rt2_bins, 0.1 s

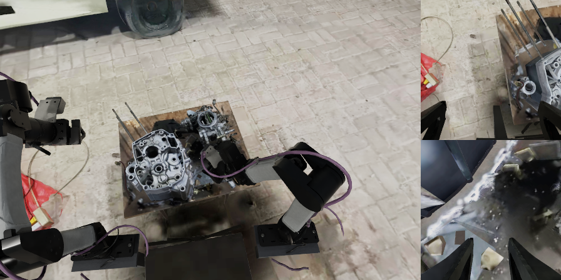R 266 -53 29, 38 58 -72, 79 -61 -8, 35. L 271 360 303, 46 1 -89, 2 -100 0, 90. Camera -118 -36 872, 52 -4 -85, -7 -100 0

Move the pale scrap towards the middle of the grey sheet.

0 128 128 128 128 128 128 155 128 128 128 128 128 128 0
